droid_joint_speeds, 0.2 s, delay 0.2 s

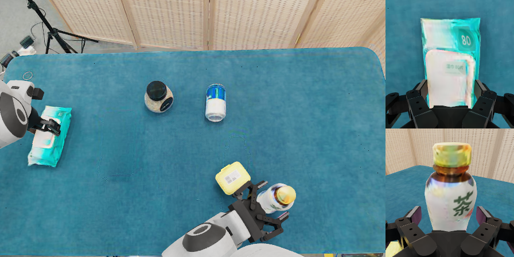R joints 21 13 24 -155 -77 101 123, 352 -191 126, 54 -78 -31, -82 -57 0, 85. L joints 19 30 8 -118 -7 147 -11, 529 520 56, 0 0 -100, -4 -100 0, 69. Camera 256 1 884, 35 5 -94, 7 -100 -3

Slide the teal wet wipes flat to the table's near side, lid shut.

[0.16, -0.03, 0.15, 0.09, 0.30, -0.06, -0.04, 0.00, -0.04, -0.15, -0.03, -0.26, 0.03, 0.08, 0.27, 0.41]
